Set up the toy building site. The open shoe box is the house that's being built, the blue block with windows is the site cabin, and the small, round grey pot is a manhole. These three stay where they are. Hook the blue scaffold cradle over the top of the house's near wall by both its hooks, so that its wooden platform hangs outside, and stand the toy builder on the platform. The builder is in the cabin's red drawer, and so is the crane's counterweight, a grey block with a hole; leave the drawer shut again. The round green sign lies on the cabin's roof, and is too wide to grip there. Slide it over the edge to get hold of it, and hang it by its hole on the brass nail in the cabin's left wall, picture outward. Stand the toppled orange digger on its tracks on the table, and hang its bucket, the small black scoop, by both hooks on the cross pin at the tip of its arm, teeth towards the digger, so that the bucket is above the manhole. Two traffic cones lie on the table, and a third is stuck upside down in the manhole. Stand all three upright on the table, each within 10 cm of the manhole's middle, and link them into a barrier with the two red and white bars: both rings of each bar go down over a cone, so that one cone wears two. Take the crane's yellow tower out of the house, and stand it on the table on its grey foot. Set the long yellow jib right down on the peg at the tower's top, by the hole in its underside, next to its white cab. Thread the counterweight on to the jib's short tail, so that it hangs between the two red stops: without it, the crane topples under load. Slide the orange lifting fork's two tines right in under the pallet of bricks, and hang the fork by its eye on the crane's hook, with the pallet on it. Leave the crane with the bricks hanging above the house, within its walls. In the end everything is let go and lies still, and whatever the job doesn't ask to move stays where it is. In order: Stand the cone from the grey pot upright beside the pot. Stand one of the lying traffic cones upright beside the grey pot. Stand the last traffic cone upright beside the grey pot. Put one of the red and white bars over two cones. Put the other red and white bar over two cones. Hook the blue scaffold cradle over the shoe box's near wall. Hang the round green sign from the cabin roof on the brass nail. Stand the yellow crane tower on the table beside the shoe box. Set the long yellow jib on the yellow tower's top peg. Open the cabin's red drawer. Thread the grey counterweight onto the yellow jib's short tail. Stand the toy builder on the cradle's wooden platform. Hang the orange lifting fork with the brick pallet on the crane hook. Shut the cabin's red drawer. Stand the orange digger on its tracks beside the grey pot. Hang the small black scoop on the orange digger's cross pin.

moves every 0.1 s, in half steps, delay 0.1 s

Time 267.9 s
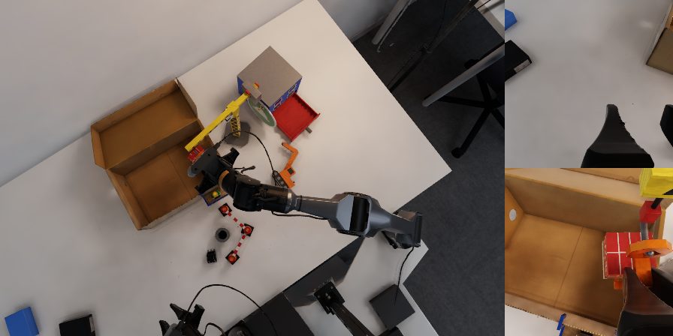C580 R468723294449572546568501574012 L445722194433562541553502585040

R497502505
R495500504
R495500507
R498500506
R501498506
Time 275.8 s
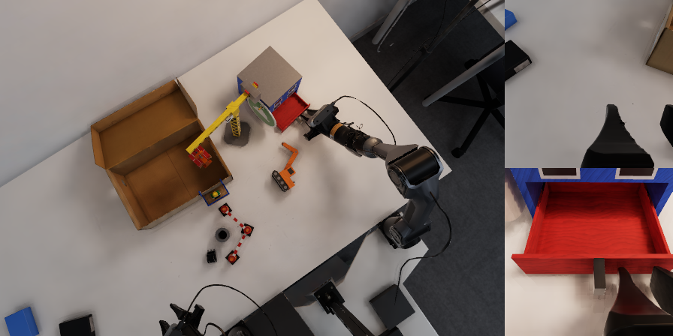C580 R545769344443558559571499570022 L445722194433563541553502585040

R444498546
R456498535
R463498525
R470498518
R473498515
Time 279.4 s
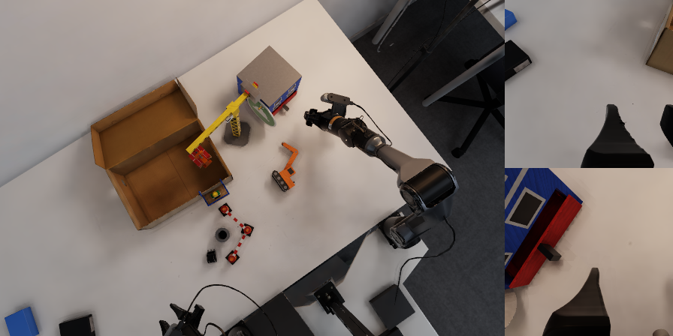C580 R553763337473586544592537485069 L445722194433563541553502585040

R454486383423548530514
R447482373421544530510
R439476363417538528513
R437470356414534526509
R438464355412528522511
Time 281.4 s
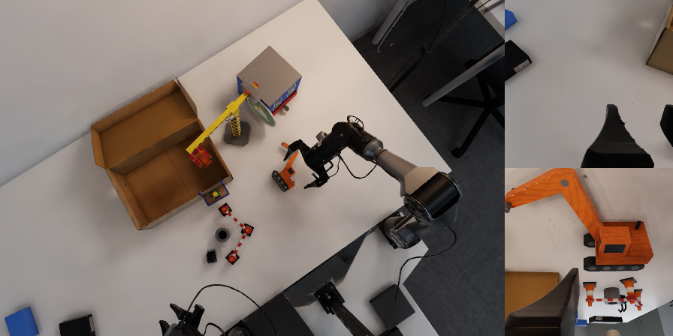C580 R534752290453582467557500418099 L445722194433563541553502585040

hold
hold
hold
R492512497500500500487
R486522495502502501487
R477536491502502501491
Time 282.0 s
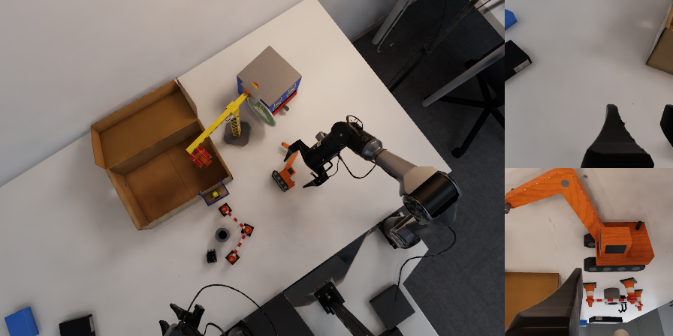C580 R534752290453582467557499418091 L445722194433563541553502585040

R471546489
R475550487
R477548487
R486536493
R491528496
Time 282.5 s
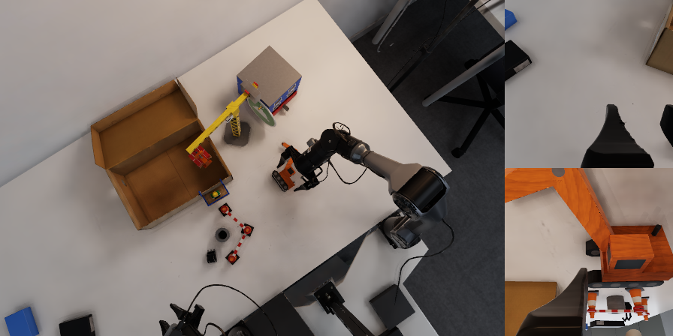C580 R528760287453582467557499418085 L445722194433563541553502585040

R497518498
R500512500
R504508501
R504508501
R504508501503502499487
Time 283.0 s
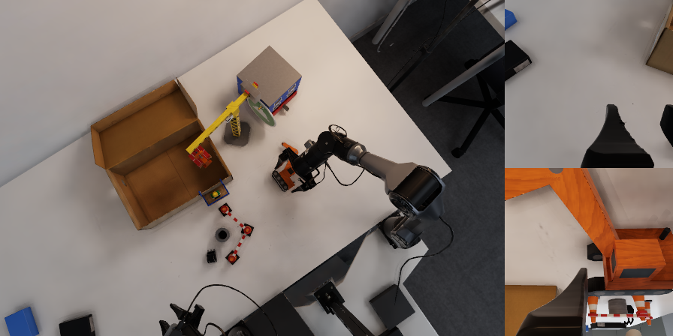C580 R527762286453582467557500418085 L445722194433563541553502585040

R504508501503502499487
R503504502502500501493
hold
hold
hold
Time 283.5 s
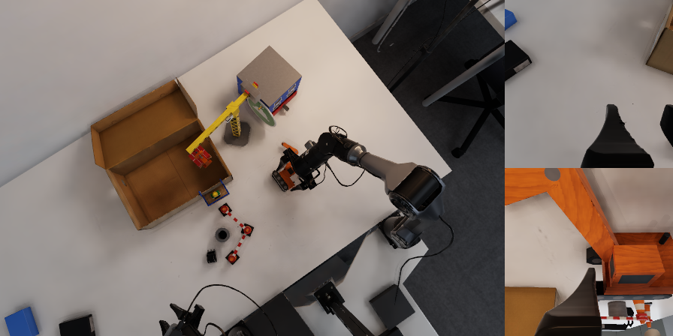C580 R527763286453582468557501418072 L445722194433563541553502585040

R502500501500502500460
R502500501500502500460
R501500503500502500460
R501500503501500498460
R501500503501500498460
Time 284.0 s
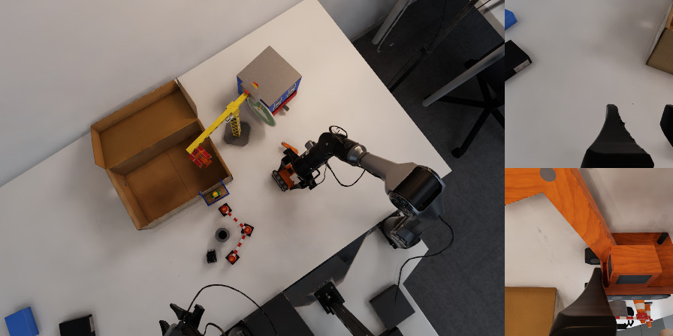C580 R527763286452582468557500418062 L445722194433563541553502585040

R502488501
R502478501
R510460507514496500490
R515442510525490503490
R528440519548478504490
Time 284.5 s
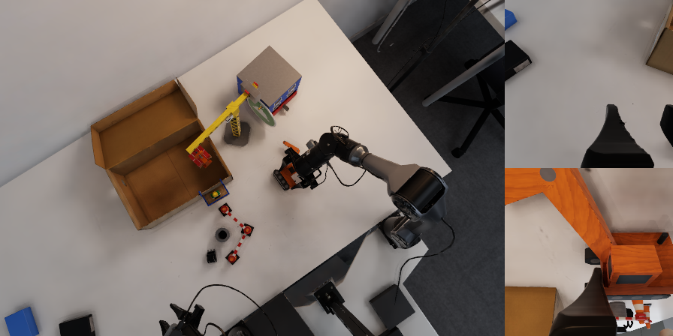C580 R529761286454583470558503418062 L445722194433563541553502585040

R542448527567470502490
R549464534579462499490
R549470539584458498490
R544478542586452496490
R539480542585450493490
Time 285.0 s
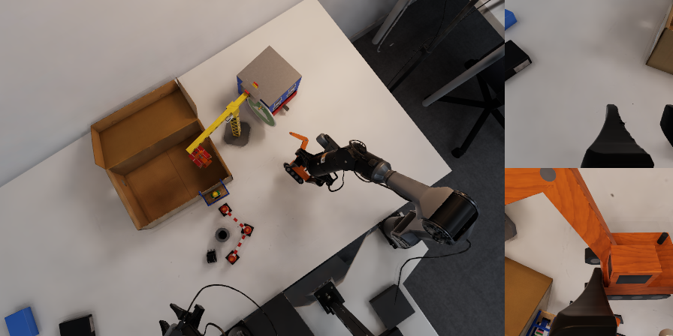C580 R539753291457591499573534441062 L445722194433563541553502585040

R529484539583444492490
R518486537582442491490
R502488528577436490490
R491490520575432491490
R475490507571428493490
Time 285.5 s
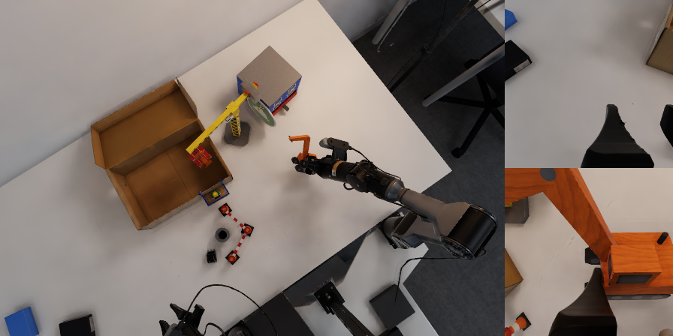C580 R546754297459586529589545495062 L445722194433563541553502585040

R463492497568424493490
R446492480563420497490
R436494466559416499490
R427500444552414502490
R422504426547410503490
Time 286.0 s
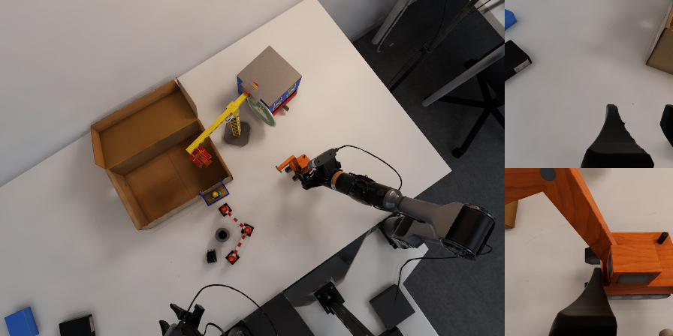C580 R541757293446576536577528557062 L445722194433563541553502585040

R418502407541410507490
R416502393538408512490
R418500373535406517490
R423498359530406521490
R432494348523408523490
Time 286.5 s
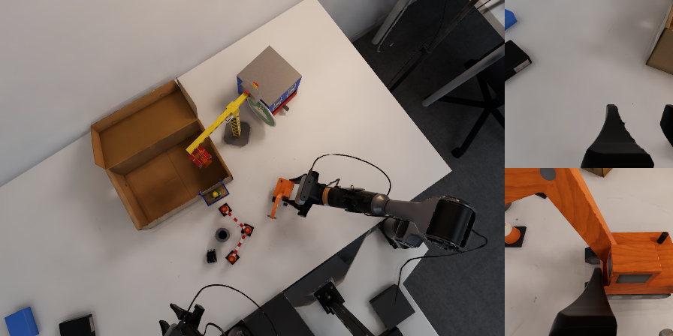C580 R527761273427567513528511595062 L445722194433563541553502585040

R441490342519410525490
R456486367513428524490
R464482394510444521490
R470478438506466516490
R474476470503482514490
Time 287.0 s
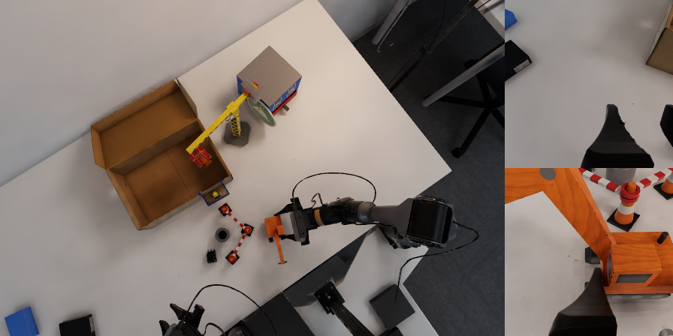C580 R521763248423561480477502597062 L445722194433563541553502585040

R479478488500492510490
R481480492500494510490
R481480492499496509490
R480480494499496509490
R485482494499496509490
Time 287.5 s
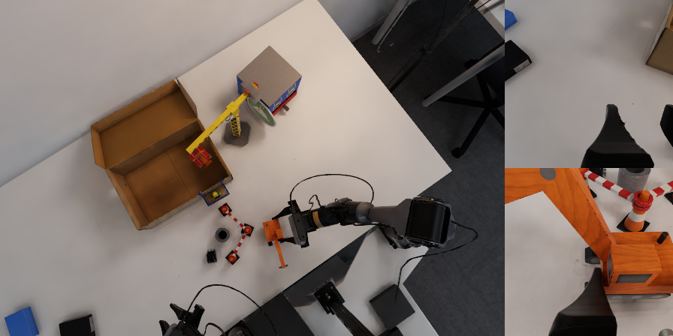C580 R519762246422559478473501596062 L445722194433563541553502585040

R491490496
R496496495
hold
hold
hold
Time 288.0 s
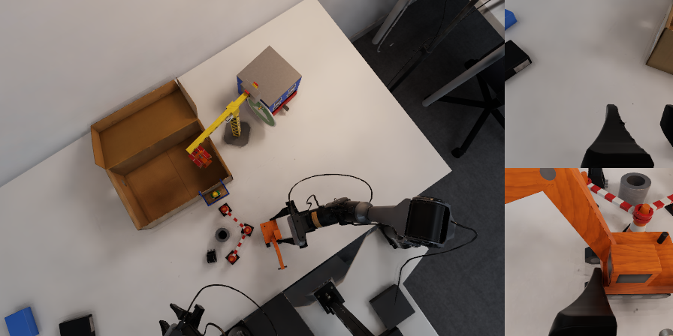C580 R518760245421556476472501596062 L445722194433563541553502585040

R501508503
R501518503
R501528503501502498490
R501534503
R502528504
R503522502
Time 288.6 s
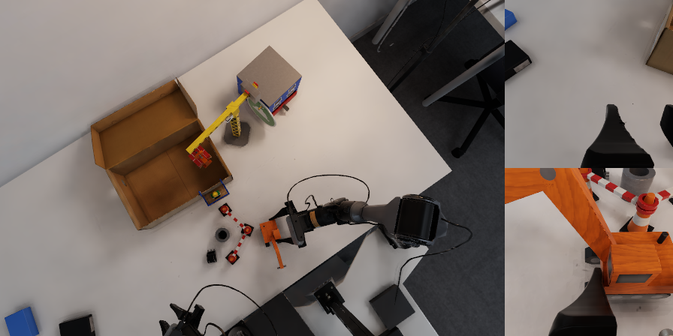C580 R518765246421557476471500596062 L445722194433563541553502585040

R504512501
R506508499
R507506500
R507506500
R507506500
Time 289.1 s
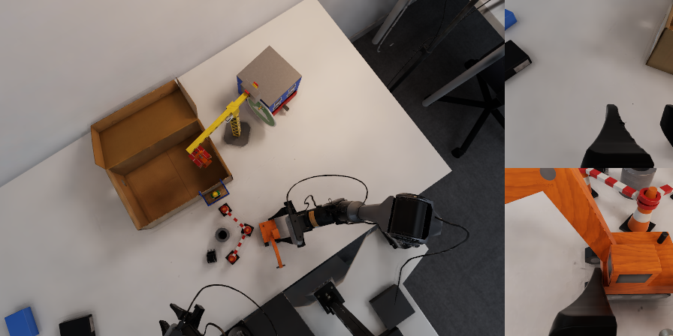C580 R517766246421557477471500596062 L445722194433563541553502585040

R507504500
R507504500499502497516
R506504499501500498516
R504504501501500498514
R504504501
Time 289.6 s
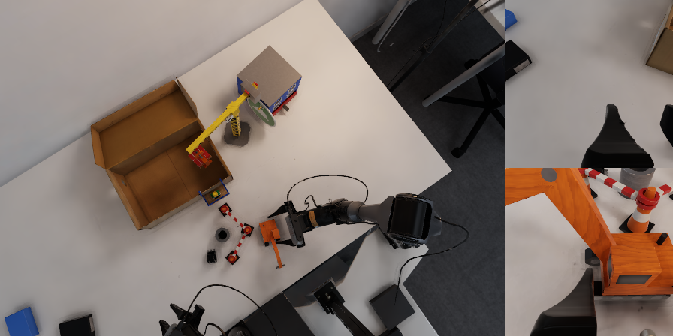C580 R517766246421556477472500596076 L445722194433563541553502585040

R504504501
R504504501
R504504501
R522490508
R541474514
R556464517
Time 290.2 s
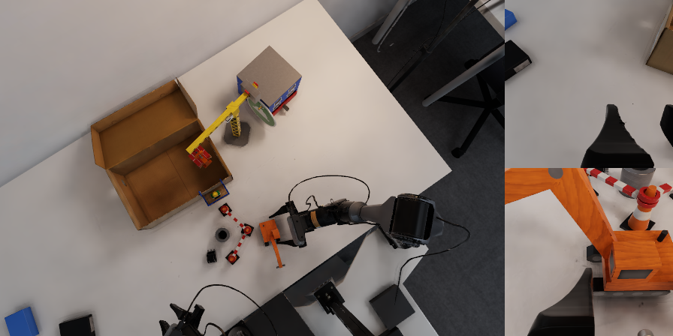C580 R519765246421556477472499596077 L445722194433563541553502585040

R562464519
R542478512
R523492506
R508502503
R504504505
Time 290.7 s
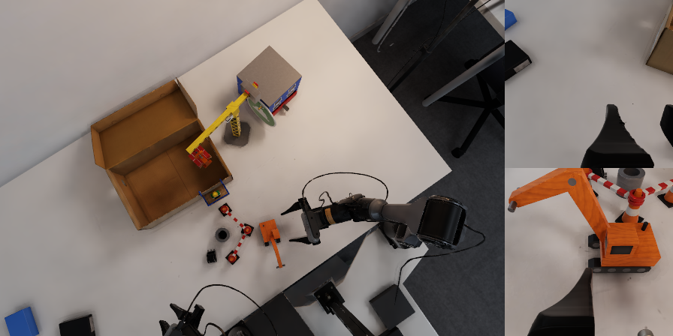C580 R527759248421556477471500596077 L445722194433563541553502585040

R502504504
R502504504
R503502502
hold
hold
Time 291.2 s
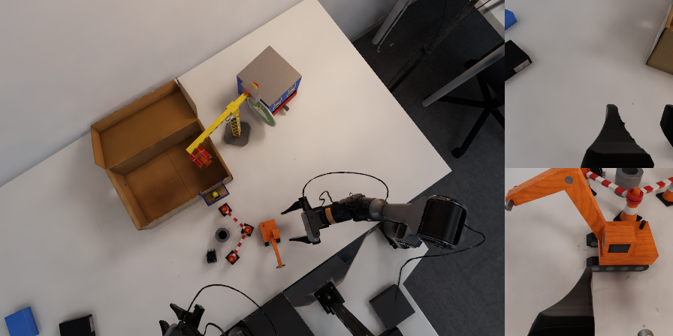C580 R528759248421557477472499596077 L445722194433563541553502585040

hold
hold
hold
R504494522503508499500 L506508516505500489513
R506490543506516499500 L512514532510500475513
R518478586510532500500 L529528564518498449515
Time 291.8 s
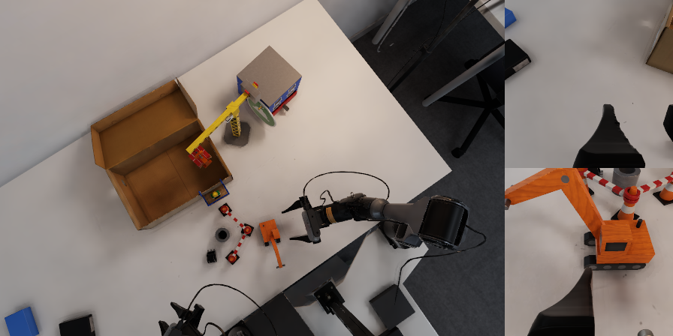C580 R528759250420557479474499597077 L445723195435564541553500585049

R528468617515544503500 L545538590525494429509
R544460637518554503500 L565548606522490416512
R553454641519558504500 L577552610519486409508
R567448634520560502500 L591554607509480406511
R576442628520560502500 L601556604499478407508
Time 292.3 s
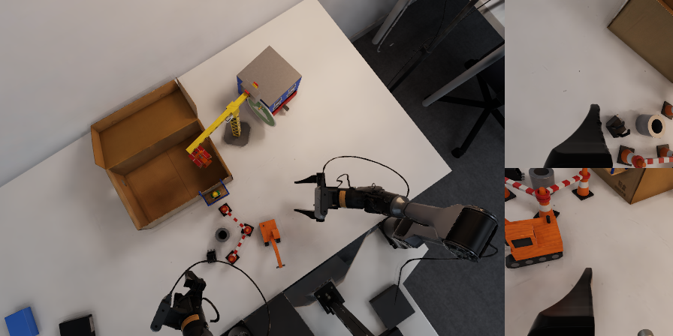C580 R536751274418556512506487599077 L455731214470582548539465585068

R590434616520560502500 L615556597488474409512
R598428604520560502500 L624556591479472410508
R608422582518562505500 L635560579469470415513
R614416567514562507500 L642558569463470421509
R622416541506562512500 L647558555455470428515
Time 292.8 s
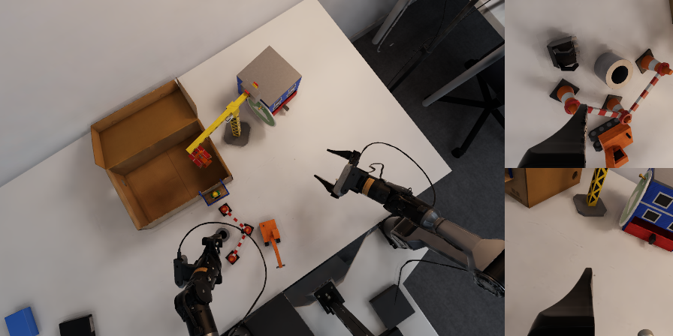C580 R554736296431548554547473584077 L478744234517592536499464593087

R628416523498562513500 L649556545449470433512
R636430507484568516500 L624544528455476449507
R639442499471570517500 L599532515463482462500
R638468494463572515500 L560516505479490478500
R632488492459572513500 L533504498489494488500
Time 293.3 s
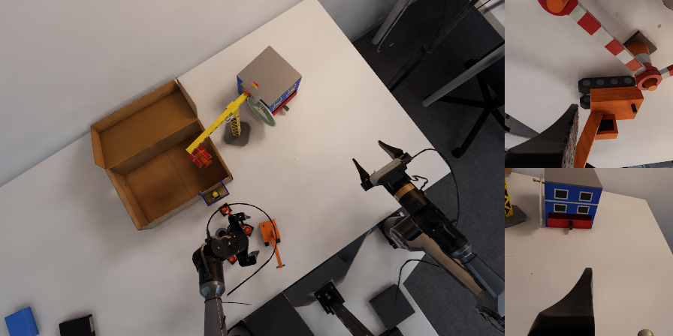C580 R583721300461546580584482552077 L501755242545588516474496596099

R601500492466558510500 L518498495495498494500
R572500494475542507500 L512496494496500495500
R536494498487522505500 L511496495
R512490501495508504500 L511496495
R498490503 L509498494
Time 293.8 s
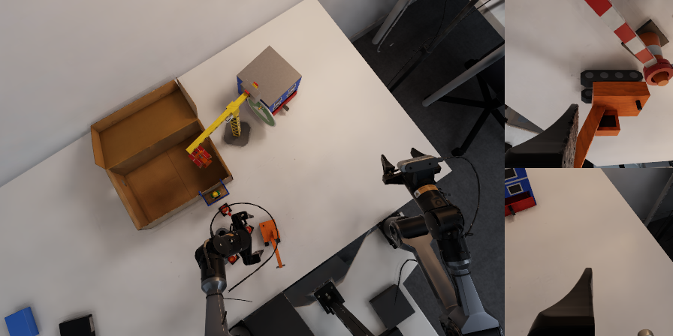C580 R601721298487561578598494520077 L504755243547587515472499596099

R495490504 L505500496
R495490504 L504500498
R495490504
R495492504
R498496503
